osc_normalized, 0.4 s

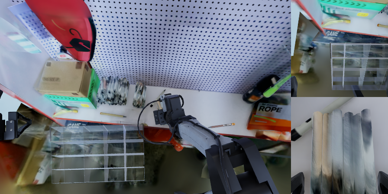R 395 -143 14, 55 11 -83, 19 -98 0, 86. L 266 358 297, 45 -1 -89, 0 -100 1, 98. Camera 108 -30 706, 48 -2 -88, -5 -100 0

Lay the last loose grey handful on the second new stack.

[0.001, 0.003, 0.000, 0.000, 0.000, 0.000, -0.75, 0.000, 0.000, 0.000, 0.000, 0.000, 0.000, -1.00]
